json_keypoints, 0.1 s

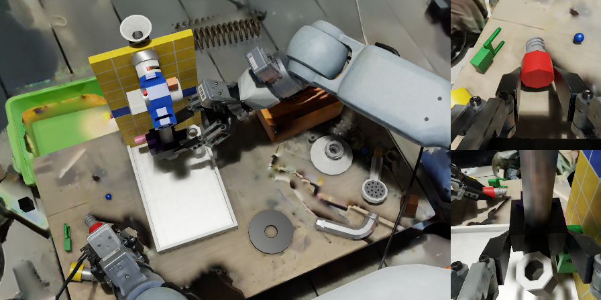R 489 -34 114, 6 86 -50, 100 -7 -1, 50. L 398 154 29, 72 22 -65, 29 -96 -1, 30. Camera 100 30 984, 35 -15 -92, -39 -92 0
{"right": {"points": [481.5, -137.7, 174.1, 453.8, -31.6, 114.1, 523.5, -36.7, 113.5]}, "left": {"points": [311.7, 127.3, 107.5, 405.5, 130.3, 28.6, 391.2, 178.2, 29.2]}}

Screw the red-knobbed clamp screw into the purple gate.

{"right": {"points": [481.6, -137.8, 174.2, 474.8, -33.3, 114.0, 502.7, -35.3, 113.8]}, "left": {"points": [313.1, 128.2, 126.6, 403.0, 145.4, 48.4, 397.3, 164.6, 48.5]}}
